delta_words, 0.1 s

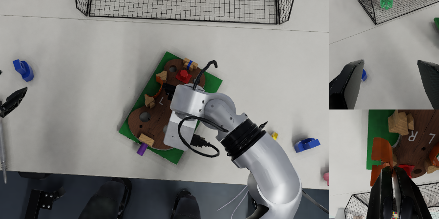R 55 708 182, 9 97 24, -95 1 31, 3. L -303 652 207, 46 50 73, 84 0 -54, 60. Camera 823, 0 97 23, 100 0 0

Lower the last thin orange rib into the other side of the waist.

R left 10 up 3 away 5 tipaway 1 tipleft 1 close 2 L right 0 tipaway 0 open 1
